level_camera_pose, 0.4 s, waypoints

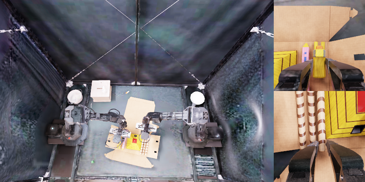R 81 1217 214, -11 91 -41, -98 -2 21, 12. L -105 1210 155, -13 80 -59, -98 0 21, 23. Camera 1250, 2 90 43, 100 -2 0
R520804303489591459402498521012 L474803289487580441402500521023

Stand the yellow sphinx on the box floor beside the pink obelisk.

R521805302491591459402500521000 L474806290487581443402499522000
